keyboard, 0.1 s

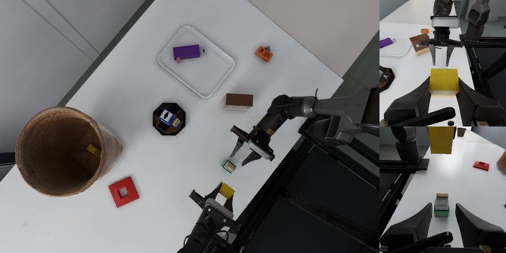R 167 834 -44, -53 48 -70, -80 -1 60, 43. L 106 744 -138, 49 54 68, 81 1 -59, 40. Camera 938, 0 100 7, 100 0 0

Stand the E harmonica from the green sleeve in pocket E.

R> a2 f3 s5 x1 L> x40
